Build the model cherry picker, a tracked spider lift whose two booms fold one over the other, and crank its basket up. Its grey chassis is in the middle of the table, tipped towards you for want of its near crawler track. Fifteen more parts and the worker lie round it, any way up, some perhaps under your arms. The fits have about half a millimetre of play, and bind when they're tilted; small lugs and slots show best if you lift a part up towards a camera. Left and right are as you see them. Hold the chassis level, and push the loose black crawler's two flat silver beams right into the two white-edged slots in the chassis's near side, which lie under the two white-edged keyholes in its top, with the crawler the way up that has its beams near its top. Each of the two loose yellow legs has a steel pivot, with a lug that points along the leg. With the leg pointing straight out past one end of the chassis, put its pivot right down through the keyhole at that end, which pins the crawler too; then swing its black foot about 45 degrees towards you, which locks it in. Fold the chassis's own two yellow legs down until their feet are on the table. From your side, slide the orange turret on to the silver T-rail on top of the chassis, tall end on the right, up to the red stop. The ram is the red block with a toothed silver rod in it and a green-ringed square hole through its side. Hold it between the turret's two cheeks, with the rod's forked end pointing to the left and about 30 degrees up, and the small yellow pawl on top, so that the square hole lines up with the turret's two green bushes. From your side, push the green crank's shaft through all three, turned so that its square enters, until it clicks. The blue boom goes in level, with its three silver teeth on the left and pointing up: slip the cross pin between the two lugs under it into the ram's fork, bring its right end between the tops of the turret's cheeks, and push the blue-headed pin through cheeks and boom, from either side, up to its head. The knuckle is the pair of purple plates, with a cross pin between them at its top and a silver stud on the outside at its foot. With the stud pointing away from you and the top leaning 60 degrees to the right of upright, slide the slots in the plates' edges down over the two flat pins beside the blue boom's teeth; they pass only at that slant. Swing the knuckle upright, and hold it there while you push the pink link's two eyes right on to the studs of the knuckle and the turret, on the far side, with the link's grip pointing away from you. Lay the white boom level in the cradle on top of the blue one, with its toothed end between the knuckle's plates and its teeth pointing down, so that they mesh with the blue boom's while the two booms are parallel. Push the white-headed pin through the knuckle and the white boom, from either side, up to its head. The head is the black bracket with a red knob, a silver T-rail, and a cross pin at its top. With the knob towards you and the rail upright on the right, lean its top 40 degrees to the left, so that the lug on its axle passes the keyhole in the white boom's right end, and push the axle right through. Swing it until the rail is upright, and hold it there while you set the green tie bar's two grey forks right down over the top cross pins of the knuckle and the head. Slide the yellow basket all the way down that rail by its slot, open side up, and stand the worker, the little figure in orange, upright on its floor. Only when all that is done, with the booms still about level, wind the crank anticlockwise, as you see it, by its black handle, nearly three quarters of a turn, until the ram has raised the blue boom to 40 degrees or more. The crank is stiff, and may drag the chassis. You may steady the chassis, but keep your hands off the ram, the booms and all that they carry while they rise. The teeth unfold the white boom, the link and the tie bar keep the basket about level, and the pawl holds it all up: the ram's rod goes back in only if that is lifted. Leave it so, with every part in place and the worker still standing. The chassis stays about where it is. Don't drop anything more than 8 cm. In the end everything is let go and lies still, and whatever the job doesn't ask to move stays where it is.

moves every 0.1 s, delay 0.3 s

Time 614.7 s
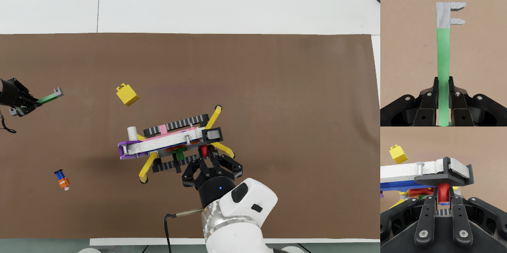C584 R509624250488579561599502516020e581549117 L362674293499600500459500591014e391564185

R493507508500500508490
R496511507499500511490
R497512507499499512490
R500510507498500510490
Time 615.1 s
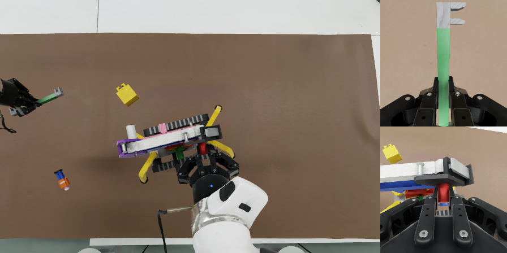C584 R508623252493578562599497515020e579550118 L362674293499600500459500591014e391564185

R504507507497500507490
R502505507497500504490
R500503508497500502490
R500503508497500502490
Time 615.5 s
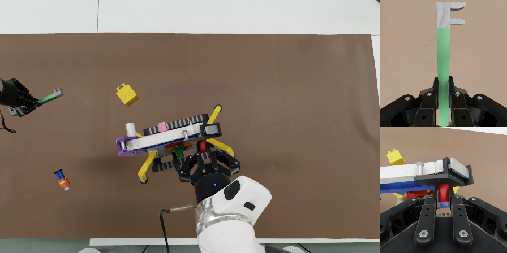C584 R508623253490576564599501515021e579550118 L362674293499600500459500591014e391564185

R500503508497500502490
R500503508497500503490
R500503508497500503490
R500503508497500503490
